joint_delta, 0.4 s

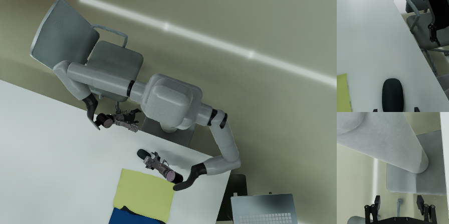R joints -40 94 -8 -130 37 22 50, 81 -194 62, -40 51 -76, 89 1 -46, 70. L joints -37 38 60 -104 -12 31 -59, 307 -19 76, -14 -68 -72, -98 20 -1, 71. Camera 198 63 1367, -16 -6 -99, -34 94 0

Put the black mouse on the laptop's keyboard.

R500500500500500500500501 L520473512514513510537500
